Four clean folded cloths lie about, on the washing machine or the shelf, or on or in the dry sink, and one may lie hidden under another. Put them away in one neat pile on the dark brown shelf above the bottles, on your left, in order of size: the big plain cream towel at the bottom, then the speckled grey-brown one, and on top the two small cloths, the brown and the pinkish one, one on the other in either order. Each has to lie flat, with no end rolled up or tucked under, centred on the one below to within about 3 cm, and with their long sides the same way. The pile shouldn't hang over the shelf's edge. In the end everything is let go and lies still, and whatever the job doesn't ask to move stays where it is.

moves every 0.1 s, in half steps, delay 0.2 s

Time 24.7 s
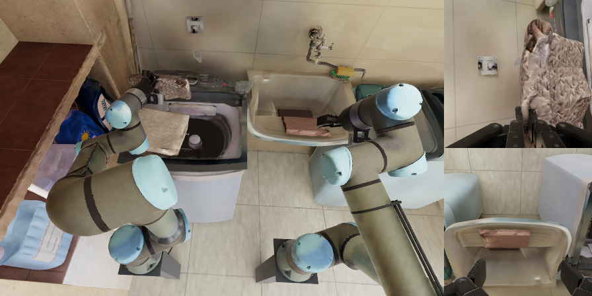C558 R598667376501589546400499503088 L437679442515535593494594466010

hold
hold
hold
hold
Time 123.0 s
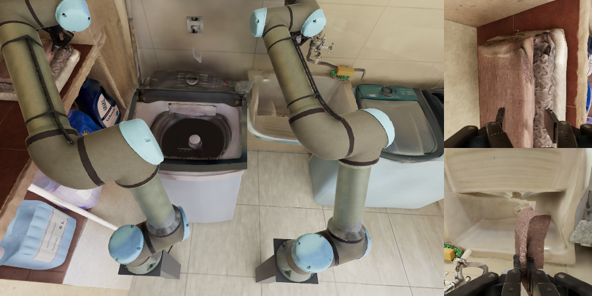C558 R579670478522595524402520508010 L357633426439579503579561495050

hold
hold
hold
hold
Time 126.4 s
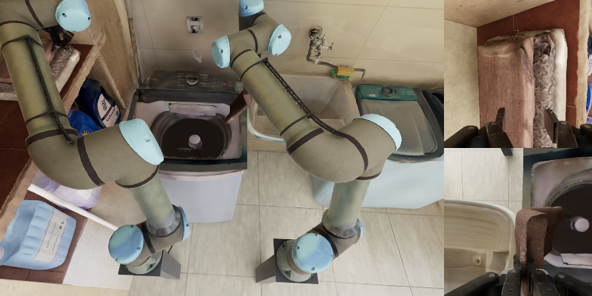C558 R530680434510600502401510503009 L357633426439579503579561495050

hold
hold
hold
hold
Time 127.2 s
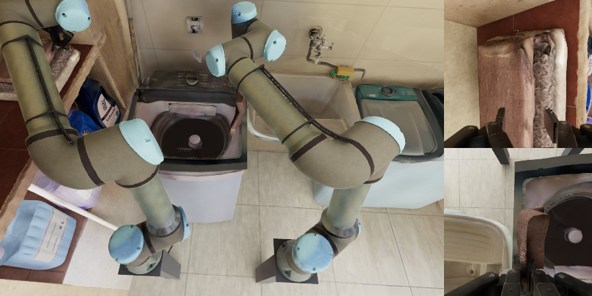C558 R523684429509600501400509503009 L357633426439579503579561495050

R269686505516500499491
R295668486514500501491
R361620480508500500491
R436558486
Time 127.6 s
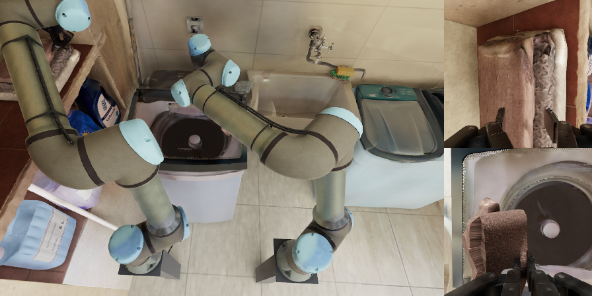C558 R488710431509599510400509504009 L357633426439579503579561495050

R484518497
R498504500
hold
hold
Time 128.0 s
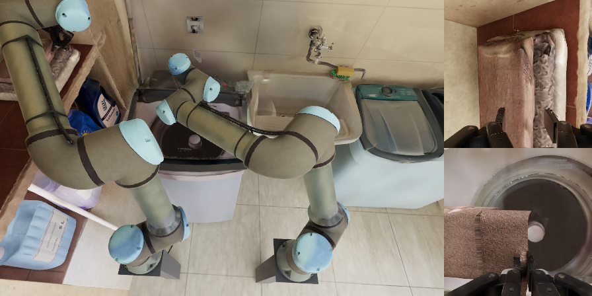C558 R475721429509599512400509504009 L357633426439579503579561495050

hold
R490508500
R480512500
R471516501
R469516500
R469518500
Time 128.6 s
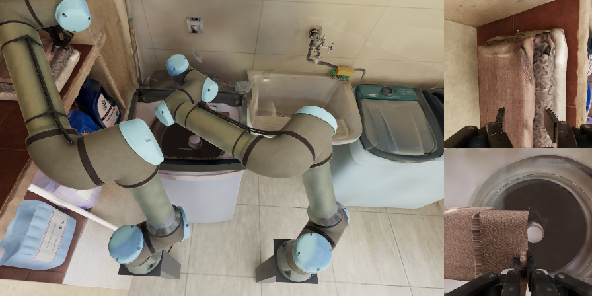C558 R473722429510599512401509504009 L357633426439579503579561495050

R469516500
R469516502
R471514503
R471514501
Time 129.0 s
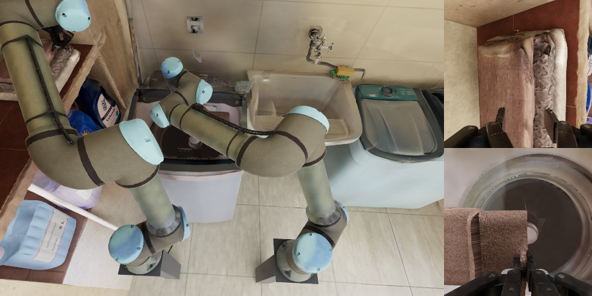C558 R467726429510599512400509504009 L357633426439579503579561495050

R471512501
R469512500
R467512500
R467510500
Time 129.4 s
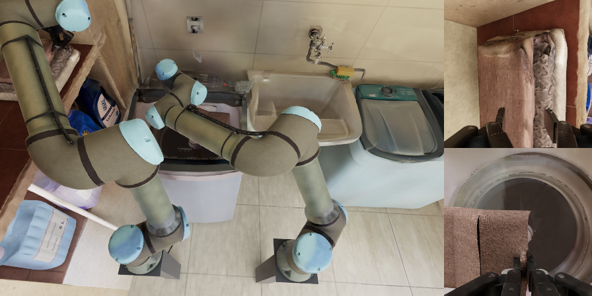C558 R463728430510599512400509504009 L357633426439579503579561495050

R467510500
R469510502
R471510501
R482506501500500500516
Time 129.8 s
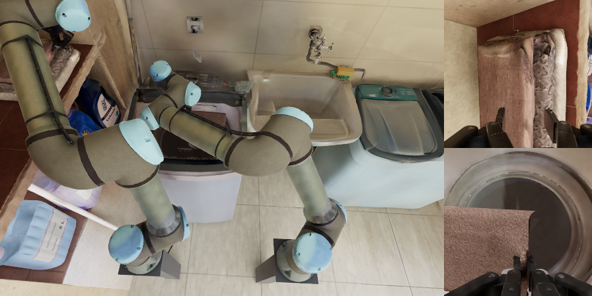C558 R456730430510599512401509504009 L357633426439579503579561495050

R492504499500500500516
R498502500500500500516
R500502500500500500505
hold
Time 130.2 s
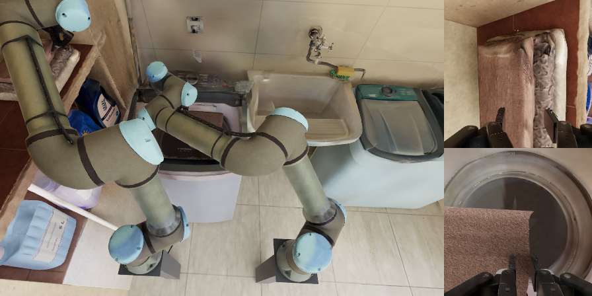C558 R454731430510599512400509504022 L357633426439579503579561495050

hold
hold
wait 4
R498488500500500500526
R496476499500500500526
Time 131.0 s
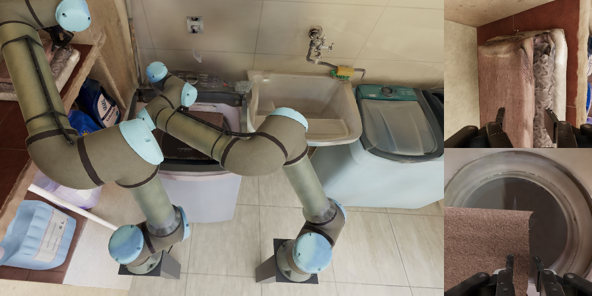C558 R454731430510599512400509504025 L357633426439579503579561495050

R494464501500500500525
R492462500502500502511
R494474501
R496474499
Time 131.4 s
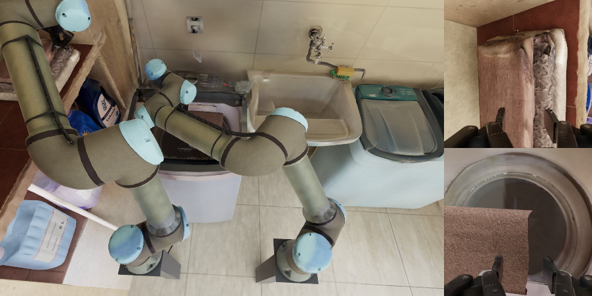C558 R454727430510599512401509504051 L357633426439579503579561495050

R494468499
R494458499
R492460499
R496472501
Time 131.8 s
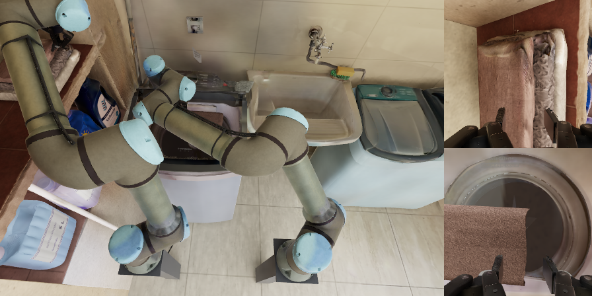C558 R453723430509599513400509504051 L357633426439579503579561495050

R496484499
R500494500
R500494500
R500494500
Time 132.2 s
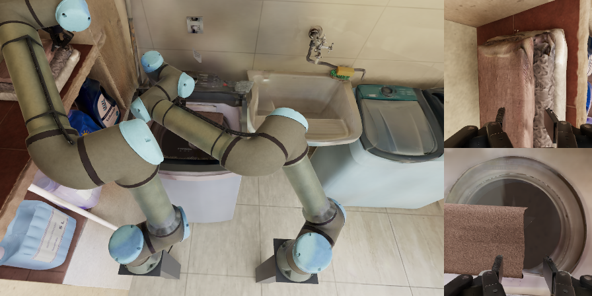C558 R452719430509599513400509504051 L357633426439579503579561495050

R500494500
R500496500
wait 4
R527488509498500500500
R603462527496500497500
R713426544493500497500
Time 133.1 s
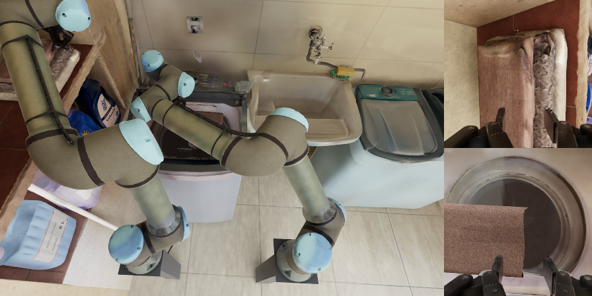C558 R453718430509599513400508504051 L357633426439579503579561495050

R814402539491500496500
R728430521492502499500
R751432494492502500500
R786434462490500500500
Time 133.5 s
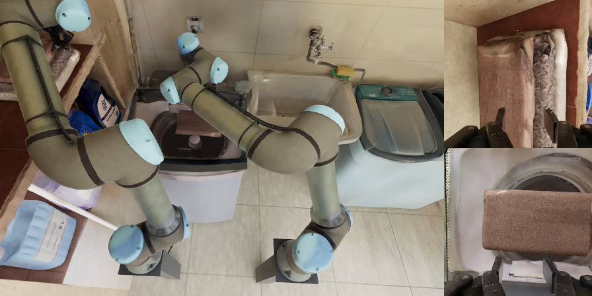C558 R497703437511599508401510504051 L357633426439579503579561495050

R759442463492500500500
R732454436492500500500
R717466417491500502500
R693470424494500501500
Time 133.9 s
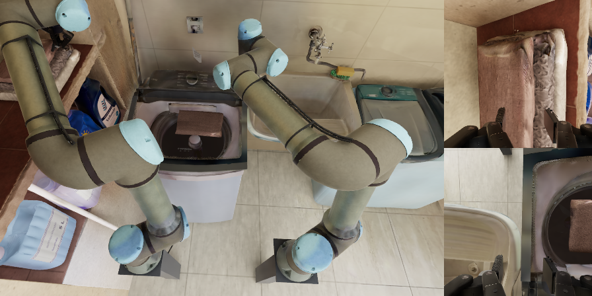C558 R535694432510599504401510504051 L357633426439579503579561495050

R633484433496500501500
R582494452
R571496458
R514500488
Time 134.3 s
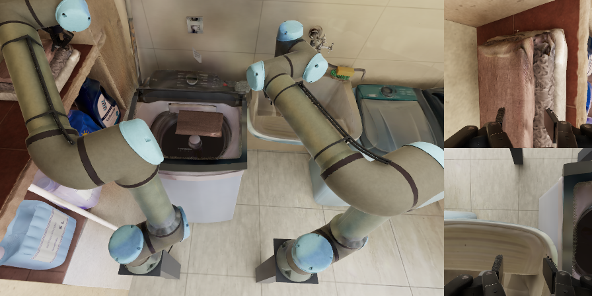C558 R569689417509600500400509503051 L357633426439579503579561495050

hold
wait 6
L507506505500504500500
L529526520498512498500
L562556540497524493500
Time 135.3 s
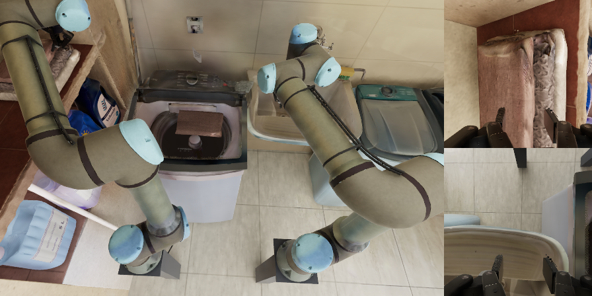C558 R571689416509600500400509503051 L357633426439579503579561495050

L599584557494538491500
L634610566492550488500
L667632566490560488500
L693648555490568488500
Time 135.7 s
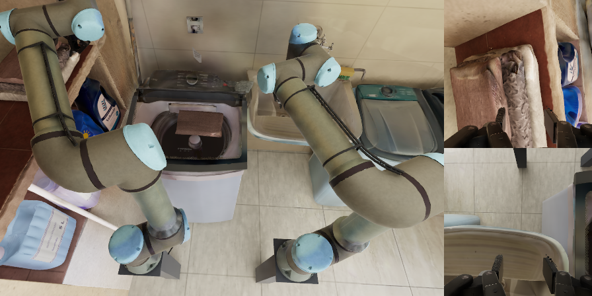C558 R571689416509600500400509503051 L372647435445583512579556476050

L715662538490574488500
L731668515490578488500
L740670490490582488500
L739666462492582490500
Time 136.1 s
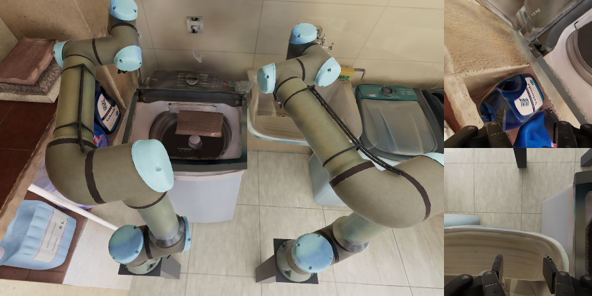C558 R571689416509600500400509503051 L404672443459587526567549444050

L730658437493580493500
L711646416495574493500
L687628405497570493500
L659610400497562493500
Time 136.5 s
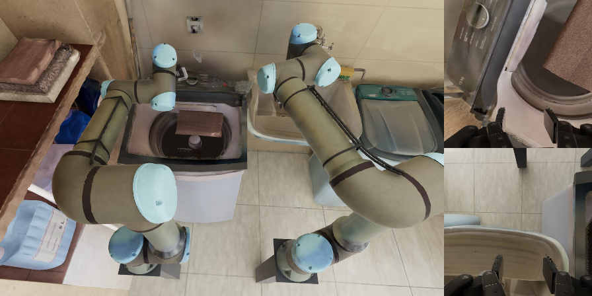C558 R571689416509600500400509503051 L447702435481591537533542416050

L627588408499552496500
L592564424500538498500
L554538451500524498500
L524514478500510498500
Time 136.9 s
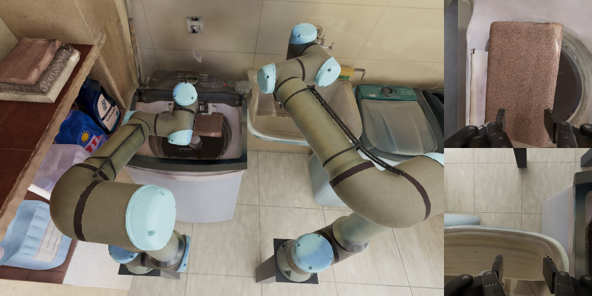C558 R571689416509600500400509503051 L474721418498592540501540408050

L507502495
hold
hold
hold
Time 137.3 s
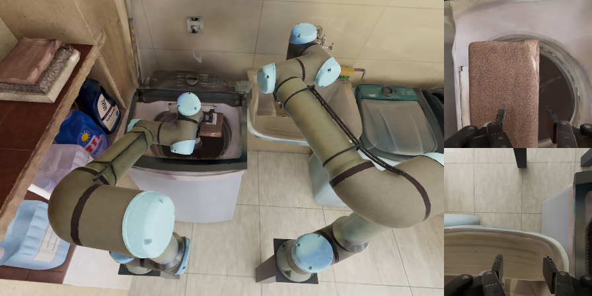C558 R571689416509600500400509503051 L479725414502592539495540408050

hold
L498510502496500501500
L498522502489502502500
L495532503486504501500
L495534505486504501500
L495528505487502502500
L497528504492500500500
L497530504
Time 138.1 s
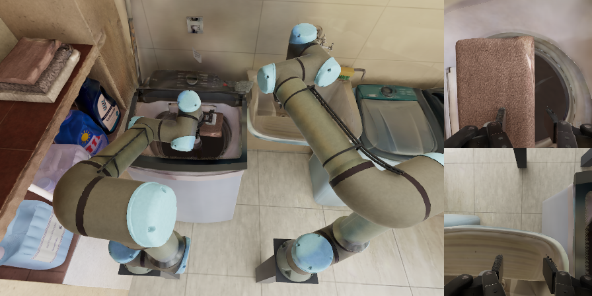C558 R571689416509600500400509503051 L479730414502595532493532406050

L497536504
L499536504
L498522502500500500460
L500510502500500500460
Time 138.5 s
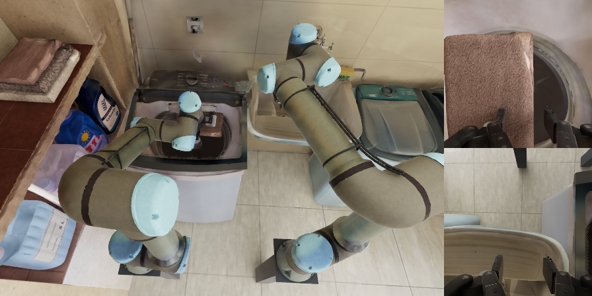C558 R571689416509600500400509503051 L478735415502595530493530405050

L498502500500500500460
L500502500500500500468
L498502500500500500483
L500502500500500502490
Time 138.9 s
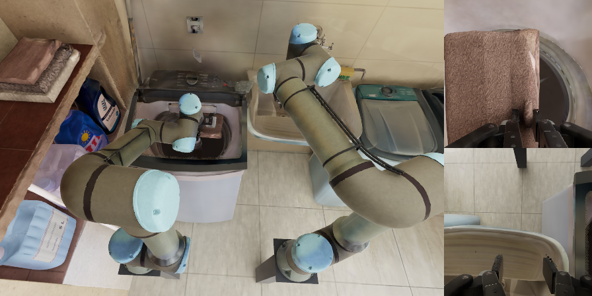C558 R571689416509600500400509503051 L478737415502595530493530405013

L498502500500500502490
L498502500500500502490
hold
hold
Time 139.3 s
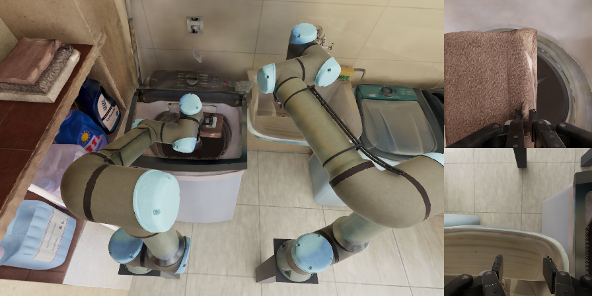C558 R571689416509600500400509503051 L478737415501595530493530405009

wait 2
L500490508509500498490
L501480514519500497490
L501474518525500497490
L501472518527500499490
L503470519527500499490
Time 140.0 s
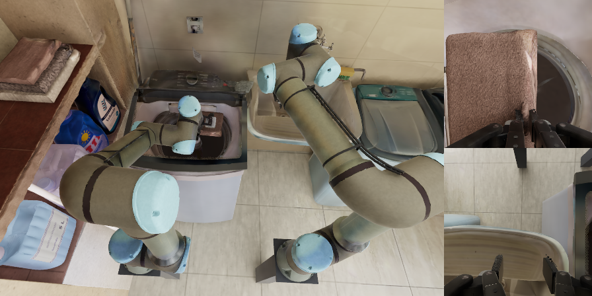C558 R571689416509600500400509503051 L478735417502592539493539408009

L503472519527500499490
L503470519525500499490
L503470519527500499490
L503472517525500499490
